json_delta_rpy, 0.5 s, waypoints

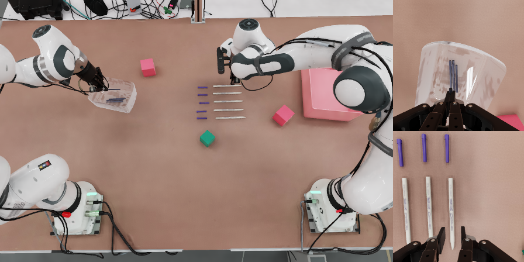R 555 -155 48, 0 3 -100, 100 2 0, 29. L 478 444 108, -3 -22 -98, 100 3 -3, 4. Camera -93 21 1040, 36 0 -93, -1 -100 -1

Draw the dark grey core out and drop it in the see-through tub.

{"right": {"position": {"x": -5.7, "y": -105.9, "z": 107.5}, "rotation": {"roll": -0.6, "pitch": 0.6, "yaw": 0.2}, "grip": 0.32}, "left": {"position": {"x": 8.6, "y": 1.2, "z": 23.5}, "rotation": {"roll": 0.6, "pitch": -1.9, "yaw": -0.6}, "grip": 0.29}}
